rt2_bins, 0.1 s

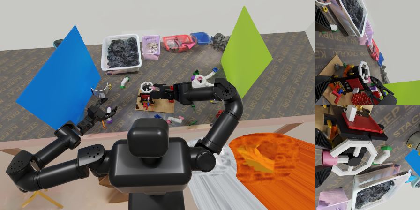R 548 -27 148, 64 52 -56, 70 -10 71, 28. L 409 250 204, 78 -58 -23, -62 -75 -24, 77. Camera -167 -34 1178, 49 0 -87, -3 -100 -1

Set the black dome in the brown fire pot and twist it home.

0 128 128 128 128 128 128 143 128 128 128 128 128 128 47
